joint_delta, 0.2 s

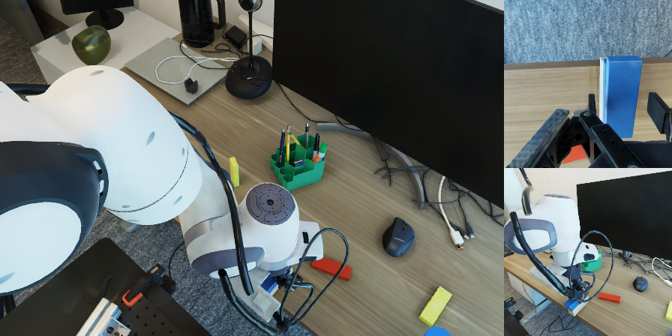R joints 2 23 -6 -139 28 168 -32, 500 -57 66, 13 6 -99, -4 100 5, 55. Camera 204 -279 887, 46 43 -78, 69 -73 0

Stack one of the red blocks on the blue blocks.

R516479480496485482517505
